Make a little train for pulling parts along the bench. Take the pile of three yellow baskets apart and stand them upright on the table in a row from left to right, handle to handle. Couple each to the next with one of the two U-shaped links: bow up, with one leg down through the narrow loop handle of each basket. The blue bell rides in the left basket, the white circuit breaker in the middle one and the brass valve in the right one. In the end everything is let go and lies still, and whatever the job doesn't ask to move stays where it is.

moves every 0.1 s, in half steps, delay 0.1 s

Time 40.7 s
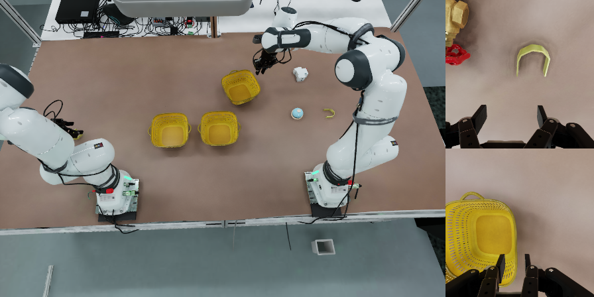C568 R550765471478597489590525536031e614646384 L309780397537582545423500564076e347629340

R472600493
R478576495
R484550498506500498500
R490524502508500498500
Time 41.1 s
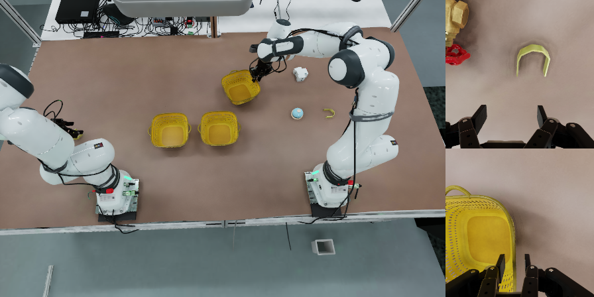C568 R547779469477596488590526535031e612651389 L309780397537582545423500564076e347629340

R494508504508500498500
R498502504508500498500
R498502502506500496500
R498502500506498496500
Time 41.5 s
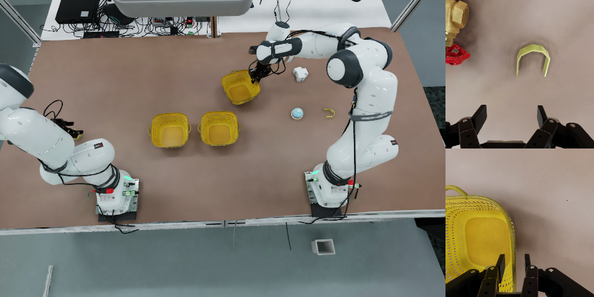C568 R546781470476596488590526536031e611652390 L309780397537582545423500564076e347629340

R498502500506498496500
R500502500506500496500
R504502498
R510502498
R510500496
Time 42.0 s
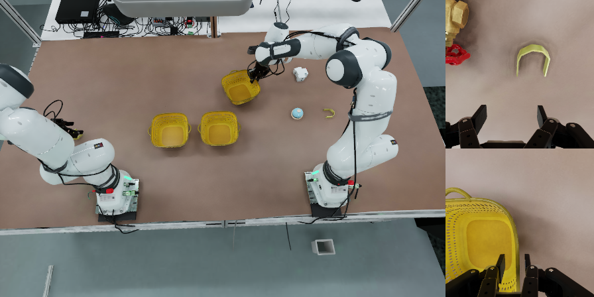C568 R545781470477597490590525536031e610652390 L309780397537582545423500564076e347629340

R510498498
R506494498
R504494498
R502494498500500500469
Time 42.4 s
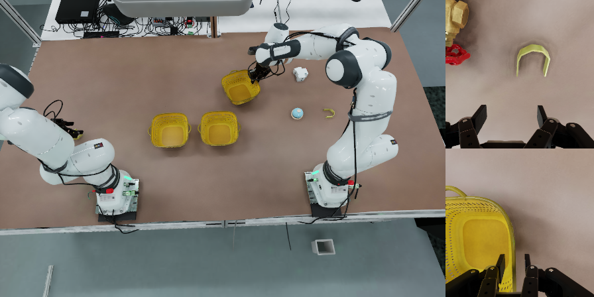C568 R546782470478597491590524536031e610652389 L309780397537582545423500564076e347629340

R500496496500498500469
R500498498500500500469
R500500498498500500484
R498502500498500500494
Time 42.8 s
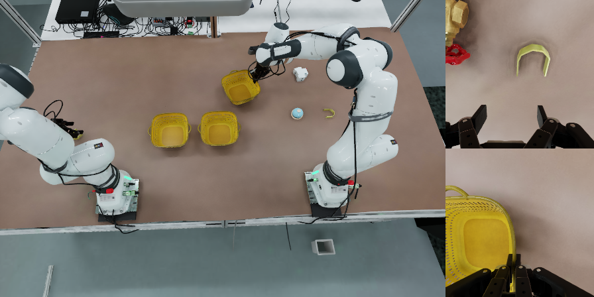C568 R546781470478597491590524536006e610652389 L309780397537582545423500564076e347629340

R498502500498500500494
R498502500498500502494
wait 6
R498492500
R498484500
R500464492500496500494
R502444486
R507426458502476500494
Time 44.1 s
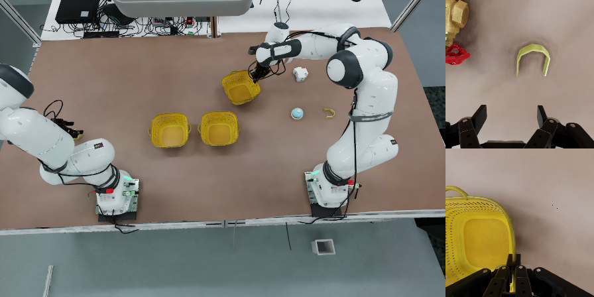C568 R546780469478597490590524536006e611651388 L309780397537582545423500564076e347629340

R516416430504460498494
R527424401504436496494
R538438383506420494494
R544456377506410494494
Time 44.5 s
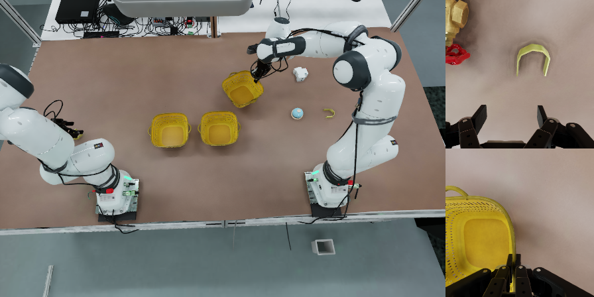C568 R546770461481597486581524554006e612645382 L309780397537582545423500564076e347629340

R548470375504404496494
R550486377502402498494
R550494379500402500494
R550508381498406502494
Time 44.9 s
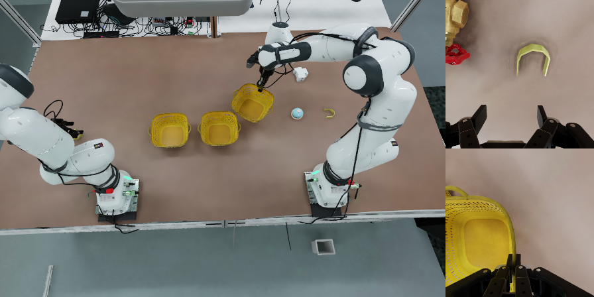C568 R551767442490597478546524585006e614638372 L309780397537582545423500564076e347629340

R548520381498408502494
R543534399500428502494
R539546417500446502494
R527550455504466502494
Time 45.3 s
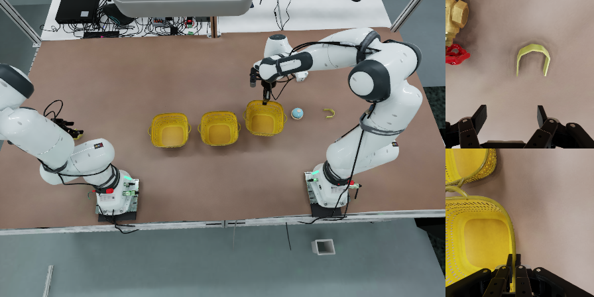C568 R556771424499596472507528596006e615635367 L309780397537582545423500564076e347629340

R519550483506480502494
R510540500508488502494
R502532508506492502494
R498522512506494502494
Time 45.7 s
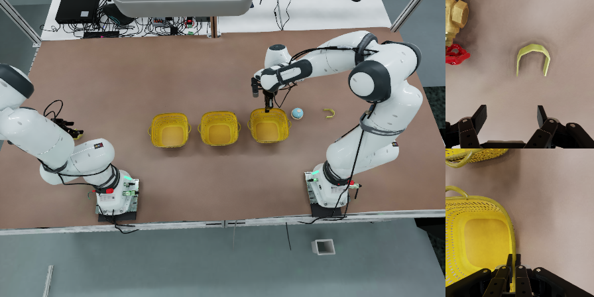C568 R559778419502596472499528596006e615635367 L309780397537582545423500564076e347629340

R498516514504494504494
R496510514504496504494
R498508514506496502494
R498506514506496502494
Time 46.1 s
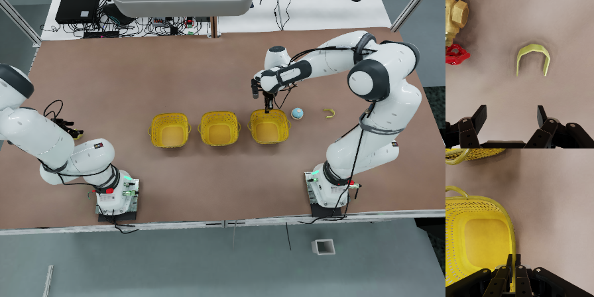C568 R559779419502596471498529596006e615635368 L309780397537582545423500564076e347629340

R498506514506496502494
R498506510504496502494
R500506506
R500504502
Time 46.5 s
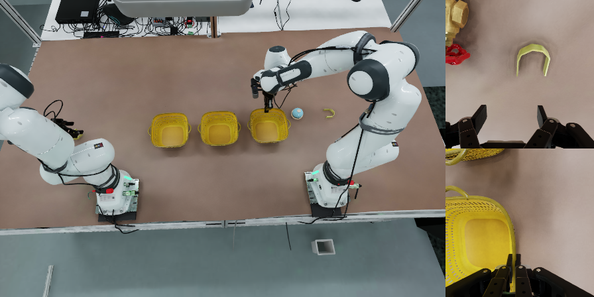C568 R559780420501596474497526596006e614636368 L309780397537582545423500564076e347629340

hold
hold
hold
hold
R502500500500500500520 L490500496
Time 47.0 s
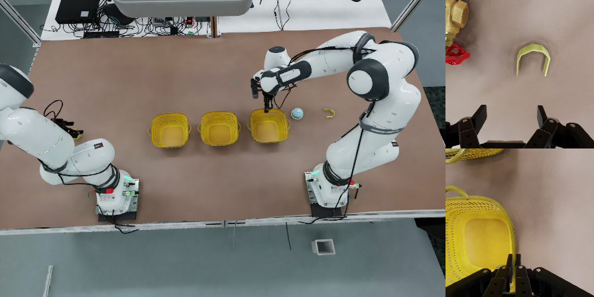C568 R559780420501596474496526596006e614636369 L309780397537582545423500564076e347629340

R502498500500500500520 L482498491
R500498500500500500520 L457494477504500496500
R500498500500500500510 L431490462508500492500
L414488447514502486500
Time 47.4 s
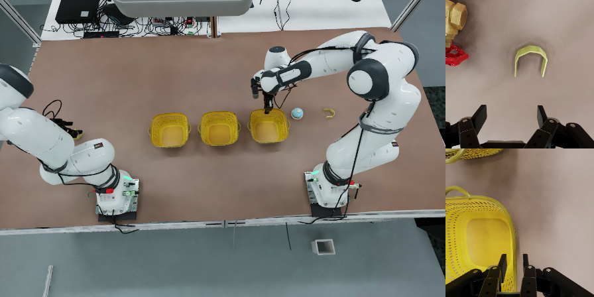C568 R559780421501596474496526596026e615636369 L307780397536581546422499563076e346629340

L404490435519506483500
R500486502 L416504437516508485500
R500474506 L430518446512508486500
R500438516 L459528465506508490500
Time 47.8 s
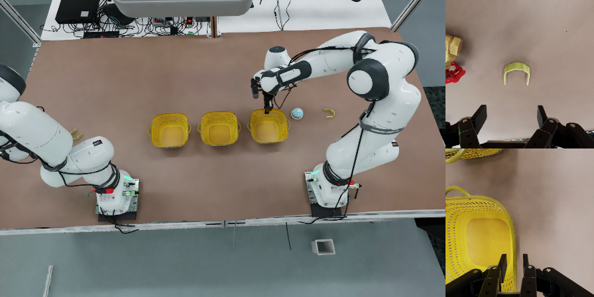C568 R559780421501596474496526596026e615636368 L294777390541573554421498561076e339632344

R499402524 L483528483502508492500
R515384528 L494518494502506496500
R529378527 L498506500504504498500
R567398532502502506507 L498498502506502498500
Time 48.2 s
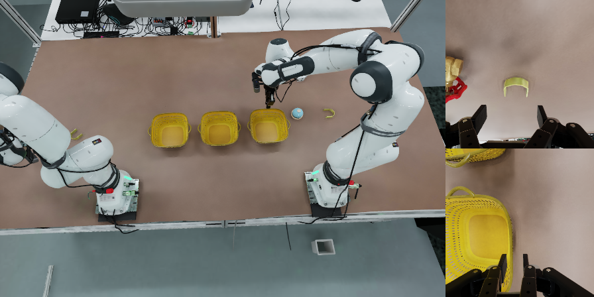C568 R561771426502597475495525597026e616634364 L291781387545572553423501563076e333636349

R603420539504502510507 L498494502506502500500
R637450540506502514514 L498494500
R657470535507502516508 L498494500
R663490521509502518515 L498494500
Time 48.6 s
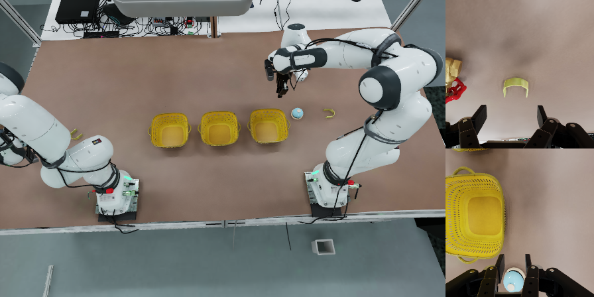C568 R577760434499598479493521597037e620630356 L291782387545572553423501564076e332637350

R660500513513502518509 L496496498
R656510495515502518516 L496498498
R655514483515502518508
R651520469515502518515
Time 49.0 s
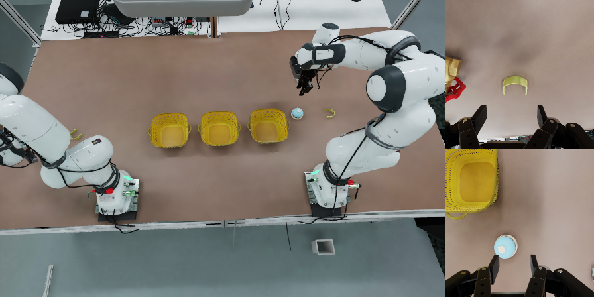C568 R604762438492598484491515598053e625628351 L290781387545571554423499564076e332637349

R649522461517504517507
R646528453517504517513
R642532446516504514506
R630538446514502514510
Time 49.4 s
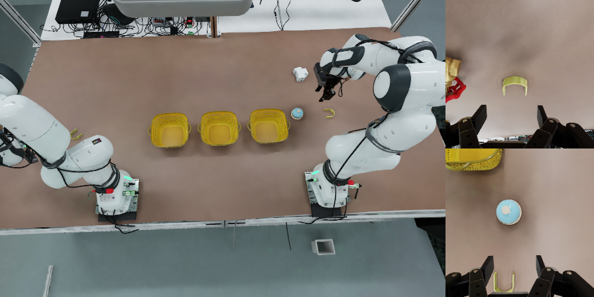C568 R630768434484598491490508599067e629627348 L290781387545571555423499564076e332637349

R618540452512502512500
R589540465510504510505
R569542480508504508500
R538540495504504506500
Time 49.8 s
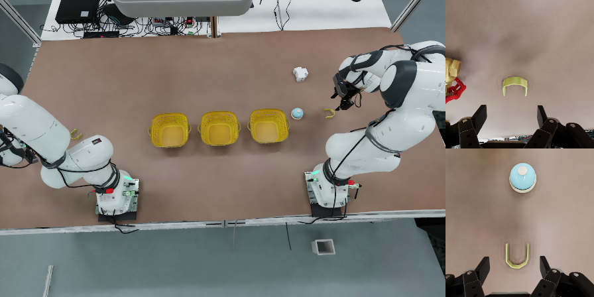C568 R650774425480598496489502599074e633627347 L290781387545571554423500564076e332637350

R516538504502504504500
R502526510
R496516512
R494506514
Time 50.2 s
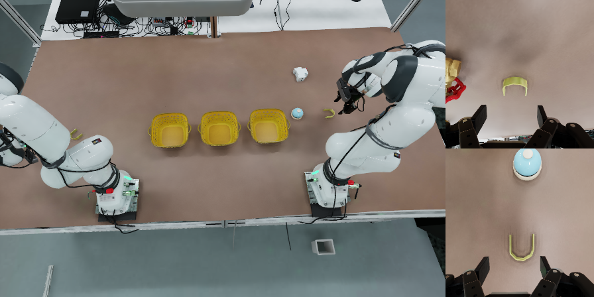C568 R655779424480598497489501599075e635628351 L290781387545571554423500564076e332637350

R492502516502502504500
R492500516502502504500
R492500516502504504500
R494500514
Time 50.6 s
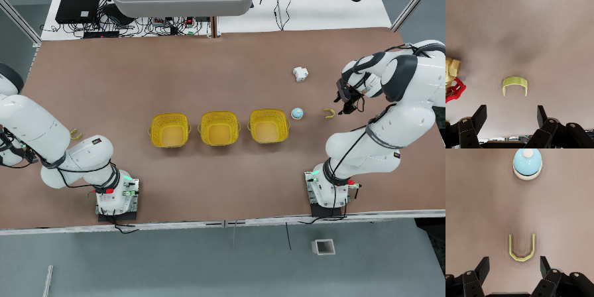C568 R655779424479598497490501599075e636628351 L290781387545571554423500564076e332637350

R494502512
R494502508
R496502504
hold
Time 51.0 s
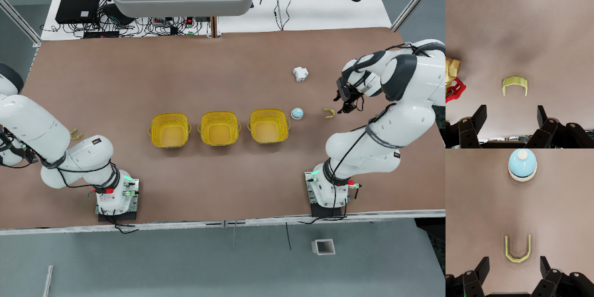C568 R654779425478598498491500600075e636628352 L290781387545571554423500564076e332637350

hold
hold
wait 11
L504512504
L508524508
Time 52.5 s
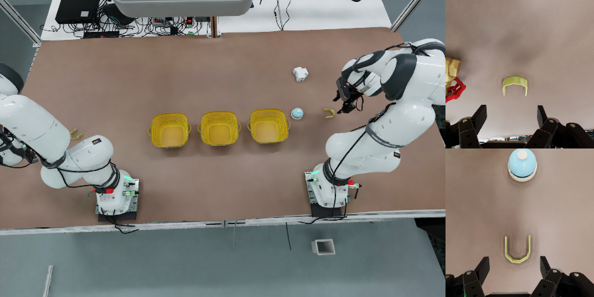C568 R654780425478597497491501600075e636628353 L290781387545571554423500564076e332637350

L517548519
L525568525
L527576523
L525572519
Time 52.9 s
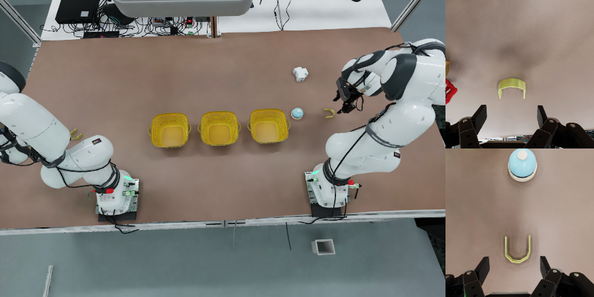C568 R654780425478597497491501600075e636628353 L293787391545570556423499563076e330640354

L516554512
L508538508
L500520504
L496510500
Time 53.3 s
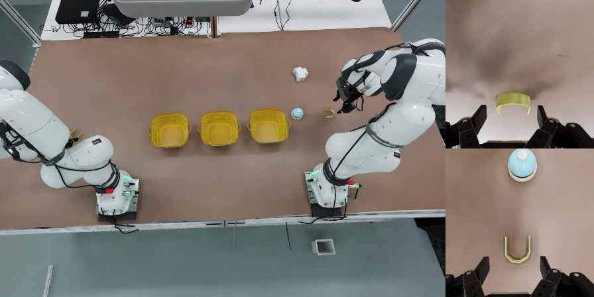C568 R654780426478597497491501600075e636628353 L296794393546570555423500564076e327644359

L496504498
L496502498
L498502498
L498502498
hold
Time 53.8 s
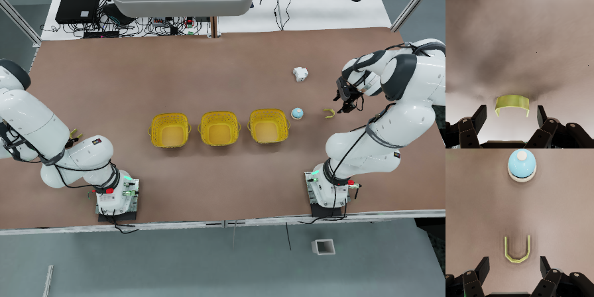C568 R654779426478597498491500600075e636628352 L296794393545570554423500564076e327644360

hold
hold
hold
hold
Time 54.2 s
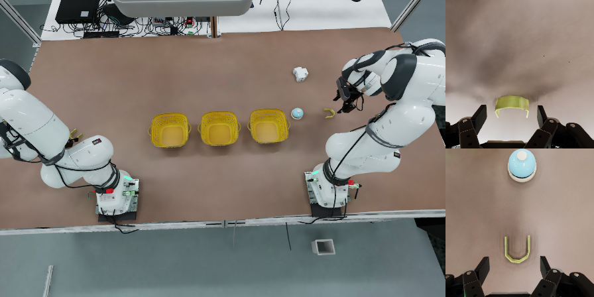C568 R654779426478597498491500600075e636628352 L295795393545571554423500564076e327644360

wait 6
L500500498500498498460
L500500498500498498460
L502500498500500498460
L502500500500500498460
